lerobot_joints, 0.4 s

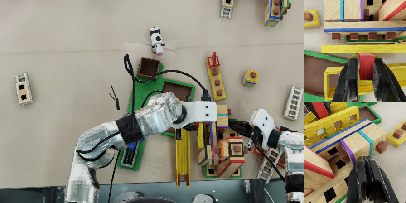R joints -18 -60 16 26 45 -1 68, 288 -216 45, 44 79 -43, 83 -54 -14, 2. L joints -93 13 -68 25 -43 57 -45, 281 -113 83, -4 -52 -86, -100 2 3, 15. Camera 78 5 928, 31 -1 -95, -2 -100 0
{"right_j1.pos": -17.6, "right_j2.pos": -59.5, "right_j3.pos": 15.9, "right_j4.pos": 26.4, "right_j5.pos": 44.5, "right_j6.pos": -1.0, "right_j7.pos": 67.5, "right_grip.pos": 2, "left_j1.pos": -93.0, "left_j2.pos": 13.2, "left_j3.pos": -68.2, "left_j4.pos": 25.4, "left_j5.pos": -43.0, "left_j6.pos": 56.7, "left_j7.pos": -44.8, "left_grip.pos": 18}

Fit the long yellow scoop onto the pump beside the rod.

{"right_j1.pos": -17.6, "right_j2.pos": -59.5, "right_j3.pos": 15.9, "right_j4.pos": 26.4, "right_j5.pos": 44.5, "right_j6.pos": -1.0, "right_j7.pos": 67.5, "right_grip.pos": 2, "left_j1.pos": -93.8, "left_j2.pos": 10.2, "left_j3.pos": -70.7, "left_j4.pos": 29.0, "left_j5.pos": -40.9, "left_j6.pos": 54.1, "left_j7.pos": -46.8, "left_grip.pos": 0}
